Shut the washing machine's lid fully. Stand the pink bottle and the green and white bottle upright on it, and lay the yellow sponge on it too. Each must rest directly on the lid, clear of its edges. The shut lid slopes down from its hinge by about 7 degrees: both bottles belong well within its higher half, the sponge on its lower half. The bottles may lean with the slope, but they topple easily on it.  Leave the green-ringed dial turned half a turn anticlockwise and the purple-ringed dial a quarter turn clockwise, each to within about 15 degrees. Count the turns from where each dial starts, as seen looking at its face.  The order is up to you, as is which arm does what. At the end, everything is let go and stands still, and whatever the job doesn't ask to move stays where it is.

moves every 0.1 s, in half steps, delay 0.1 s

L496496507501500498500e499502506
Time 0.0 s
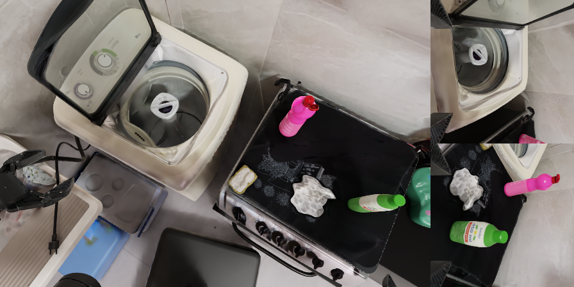C574 R613665224493557582600499509108e570674128 L403666286552557564578499437109e379665176

L483488531507498494500e497510521
L467478560514496490500e494520543
L453472586517494486500e493526564
L443472603518494483500e492526578
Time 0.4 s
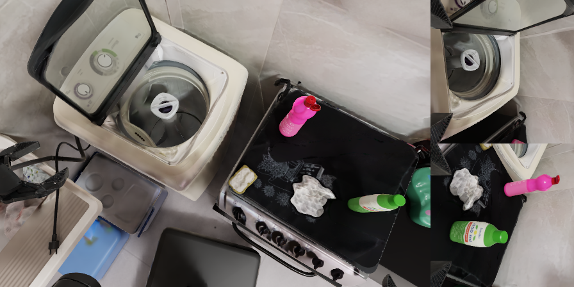C574 R613665224493557582600499509108e570674128 L398664294554550568579499438109e379667181

L437472612521494485500e493522588
L438476614519494485500e495518590
L443482611516494488500e495510590
L449486601512494491500e496502583
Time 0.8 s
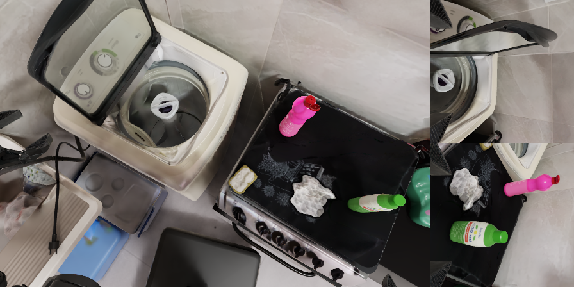C574 R613665224493557582600499509108e570674128 L385659316554535576582500442109e377671197

L457490585511494493500e499498570
L467492566507496496500e499496554
L479496540e498496533
L494496516e499498515
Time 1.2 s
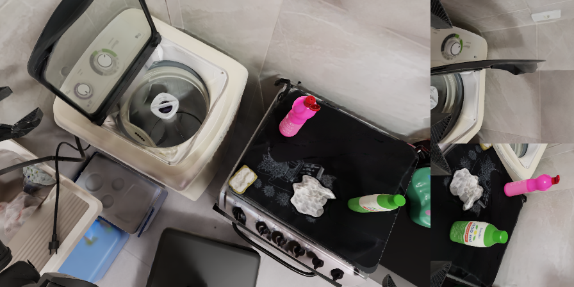C574 R613665224493557582600499509108e570674128 L377657331553528580584500445109e377671210

L499498504
hold
hold
hold
L507504511500500500460
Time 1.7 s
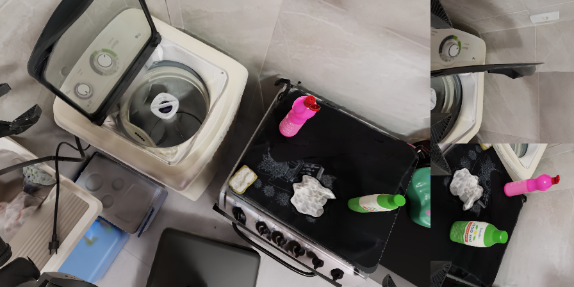C574 R613665224493557582600499509108e570674128 L376657332553528580584500445109e376670212

L511506520500500500460
L514508525500500500460
L513506526502500500460
L516506523502500500477
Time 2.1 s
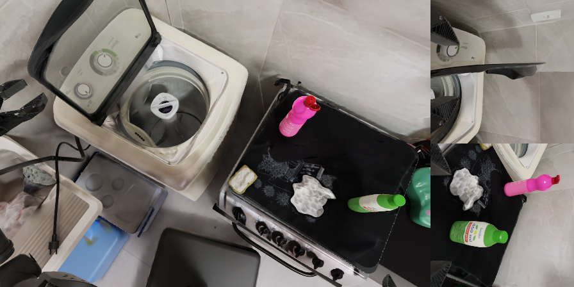C574 R613665224493557582600499509108e570674128 L379658337553528580584500445064e377670214

L518506522500500502487
L520504522500502502495
L515502519
L519502512503502505500
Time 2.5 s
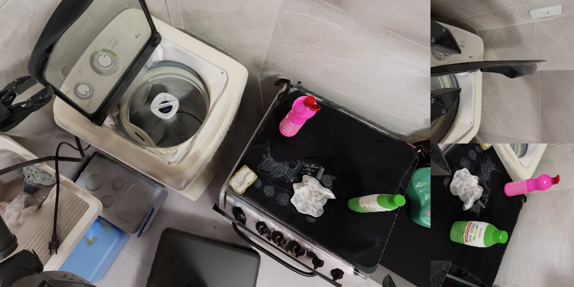C574 R613665224493557582600499509108e570674128 L382659341553528580583501444051e377671217

L526498506504502509500
L532498503504504509500
L527502502502504508500
L526504498502504510500
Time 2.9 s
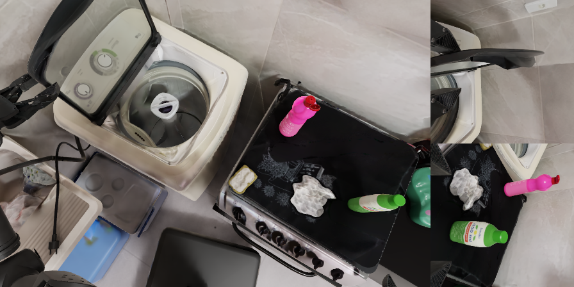C574 R613665224493557582600499509108e570674128 L387658342553529580582507443051e378671217

L533502492502506510500
L540502488504508509500
L536504489504508509500
L534506487502506510500
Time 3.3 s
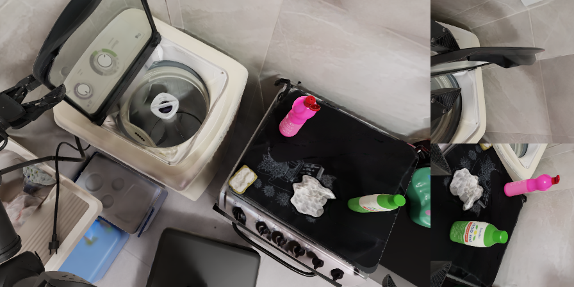C574 R613665224493557582600499509108e570674128 L391658341553530579580514441051e378671215

L534506486503506512500
L535506485505508511500
L532506486504508509500
L531508484502506510500
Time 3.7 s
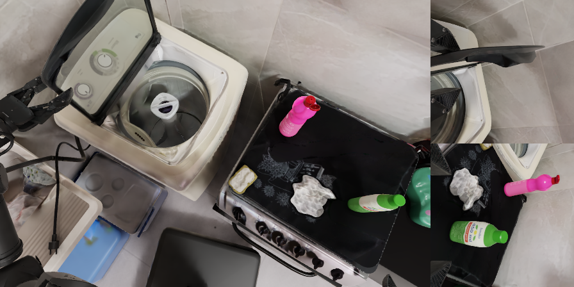C574 R613665224493557582600499509108e570674128 L397659339553532578576522439051e378672213

L531510484502506510500
L533510484502506510500
L530510487502506510500
L530510487504506509500
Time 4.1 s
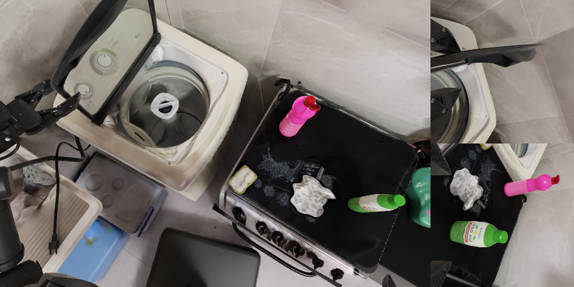C574 R613665224493557582600499509108e570674128 L402659336554534577572529437051e378672210

L530510487505506511500
L529512485503506512500
L527510485502506510500
L528512487504504509500
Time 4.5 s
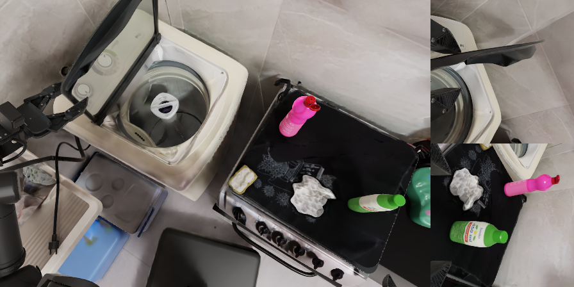C574 R613665224493557582600499509108e570674128 L408661333554536576566537435051e378673207

L528512487504504509500
L529514485503506512500
L525512486503506512500
L524512488504504509500
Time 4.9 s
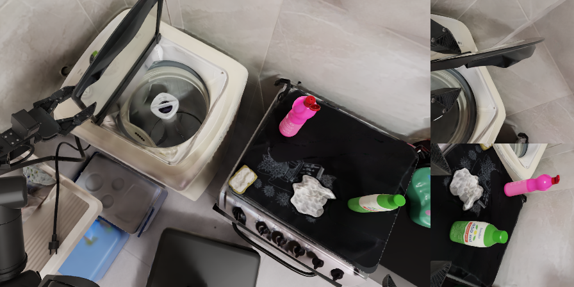C574 R613665224493557582600499509108e570674128 L412663331554538575562543434051e378673205

L524512488504504509500
L527516485504506509500
L526514487504506509500
L520512491505504511500
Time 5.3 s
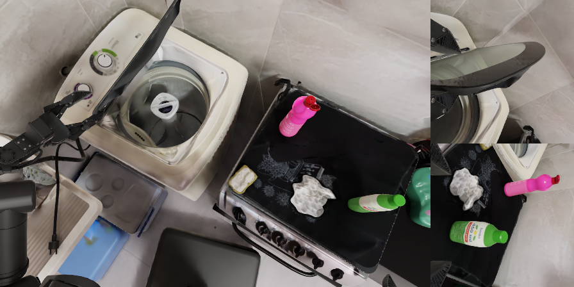C574 R613665224493557582600499509108e570674128 L418665328554539574556549433051e378673202

L520512491505502511500
L522514488505504511500
L520512489505504511500
L518514489505504511500
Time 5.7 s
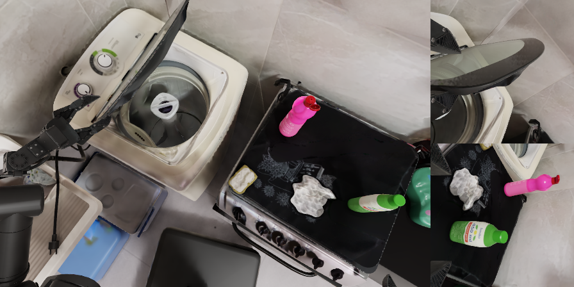C574 R613665224493557582600499509108e570674128 L422668326554541574550555433051e378672200

L520514491505504511500
L520516491505504511500
L518514491504502509500
L517514492504502509500
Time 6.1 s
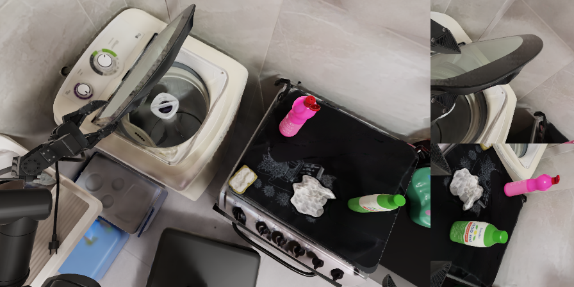C574 R613665224493557582600499509108e570674128 L427671324553543573543561433051e377671197

L517514492505504511500
L518514491505504513500
L517514492507504511500
L517514494506504509500
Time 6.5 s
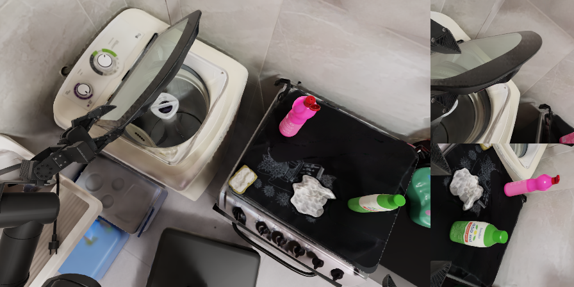C574 R613665224493557582600499509108e570674128 L431675322552545573536565434051e377670196

L515516494505504511500
L515516494507504511500
L513514495507502511500
L513514495507502511500
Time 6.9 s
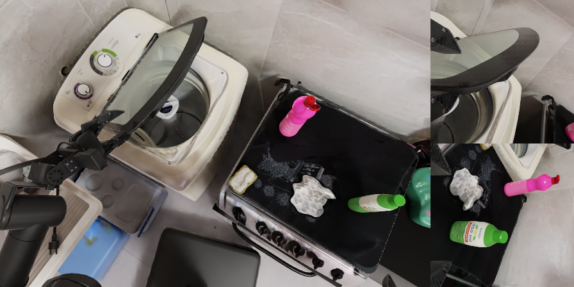C574 R613665224493557582600499509108e570674128 L435679320552547572529570434051e376669194

L513516495505502511500
L515518494505504511500
L514516497507504511500
L512514497507504511500
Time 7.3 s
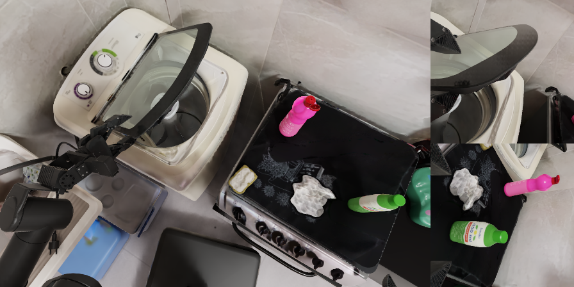C574 R613665224493557582600499509108e570674128 L438683318550549571521573435051e375667194

L512514497507502511500
L512516497507502511500
L510514498507502511500
L510514498507504511500
